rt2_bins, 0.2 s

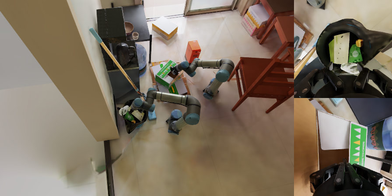R 439 -38 179, 46 11 -88, 87 15 47, 0. L 299 638 333, 30 1 -95, -26 96 -7, 87. Camera -453 1099 2271, 35 -30 -89, -64 -76 0

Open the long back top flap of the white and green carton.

0 136 130 119 128 128 128 255 128 128 128 128 128 128 0
